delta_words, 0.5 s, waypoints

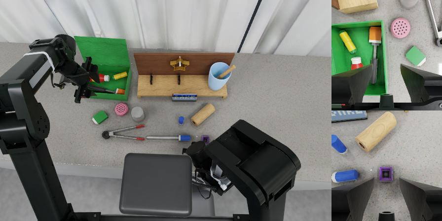R 140 778 179, 11 77 63, 99 -1 -16, 44. L -271 696 371, 23 97 5, -14 9 -99, 51. Camera 814, -1 93 37, 100 2 0

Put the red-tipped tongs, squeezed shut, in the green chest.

R right 0 tipaway 0 open 1 L right 86 down 53 near 116 tipnear 4 ccw 9 open 10
